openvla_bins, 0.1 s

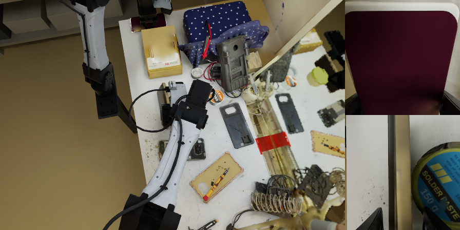R -15 -11 712, -37 -12 92, 93 -10 36, 38. L -102 -398 871, -2 30 95, 18 94 -29, 73. Camera 743, 0 -28 -96

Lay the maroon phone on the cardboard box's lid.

128 128 128 128 128 128 105 128 127 126 128 128 128 152
